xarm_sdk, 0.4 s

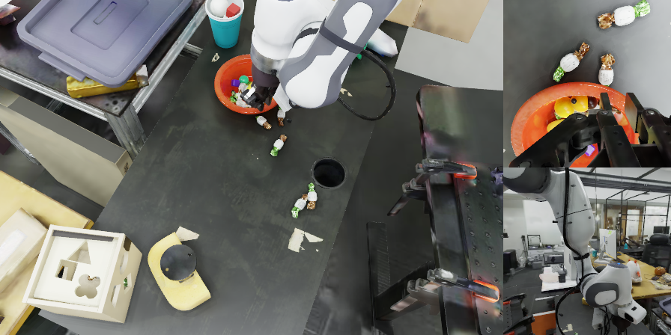R 504 -314 87, 7 -7 -99, 69 72 0, 21. Camera 503 243 868, 2 -45 -89, -100 -7 1
arm.set_servo_cartesian([504.4, -313.5, 87.0, 179.9, 5.8, 136.3])
arm.set_gripper_position(196)

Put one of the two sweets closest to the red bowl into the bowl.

arm.set_servo_cartesian([486.7, -296.0, 51.0, 179.9, 5.8, 136.3])
arm.set_gripper_position(251)
